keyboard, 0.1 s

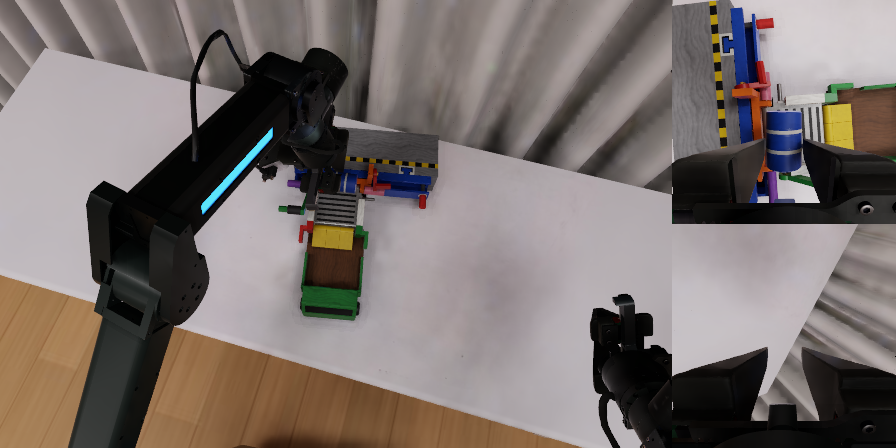R 332 562 101, 17 70 69, -24 -65 72, 28. L 5 639 350, 30 95 1, -17 6 -98, 32. Camera 763, 0 92 39, 100 0 0

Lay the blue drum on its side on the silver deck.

L> f8 w2 x32
